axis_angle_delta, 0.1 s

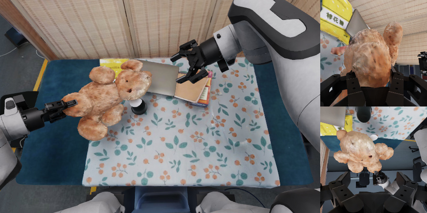R 485 -58 375, -18 83 -52, -98 -18 5, 85. L 390 333 275, 52 -75 -41, 8 -44 90, 48. Camera 144 -13 896, 36 1 -93, 0 -100 -2

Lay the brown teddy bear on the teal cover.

right position: -0.7 -0.7 -3.7; rotation: 0.97 0.00 -0.26 8.3; gripper: 8.5
left position: -0.8 3.2 -0.5; rotation: -0.05 0.29 0.96 3.3; gripper: 0.8
